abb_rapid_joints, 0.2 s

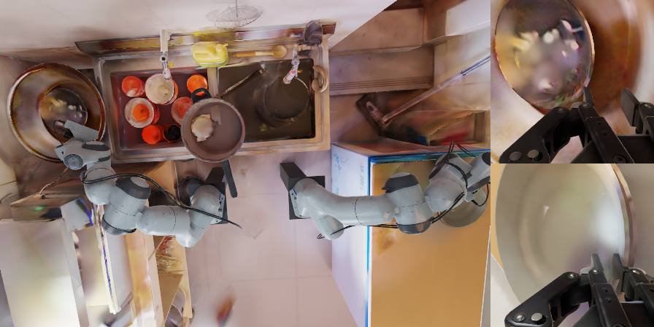R joints -65 40 -19 -92 -35 132 3, 1 -995 131, -57 -20 -80, 67 44 -60, 17. L joints 53 36 1 -113 -26 177 -68, 388 869 71, 28 36 -89, -48 -75 -46, 34. Camera 453 31 1525, -18 1 -98, -7 -100 0
T_ROB_R: MoveAbsJ [-64.8,40.3,-19.3,-92.1,-34.7,132.1,2.7], vmax, fine, tool0;
T_ROB_R: g_MoveTo 17.2;
T_ROB_L: MoveAbsJ [53.5,35.8,1.0,-113.3,-26.1,176.8,-68.0], vmax, fine, tool0;
T_ROB_L: g_MoveTo 33.9;

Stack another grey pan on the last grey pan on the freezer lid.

T_ROB_R: MoveAbsJ [-77.3,38.1,-9.9,-90.1,-18.1,132.5,-15.0], vmax, fine, tool0;
T_ROB_R: g_MoveTo 24.1;
T_ROB_L: g_MoveTo 34.2;
